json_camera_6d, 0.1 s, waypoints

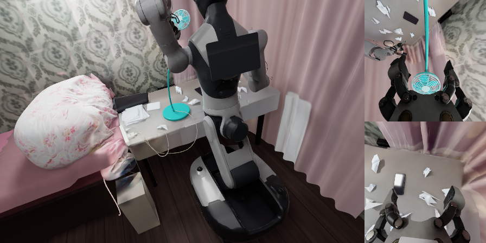R 312 -498 1646, -28 5 96, 87 -41 28, 121. L -70 -561 1254, 19 31 93, -90 -31 29, 90. Camera 915, -14 -77 -62
{"right": {"position": [0.312, -0.498, 1.646], "rotation": [-0.405, -0.912, -0.071, 0.871, -0.408, 0.275], "gripper": 0.121}, "left": {"position": [-0.070, -0.561, 1.254], "rotation": [-0.382, 0.898, -0.217, -0.904, -0.315, 0.288], "gripper": 0.090}}

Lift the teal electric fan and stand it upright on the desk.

{"done": true}
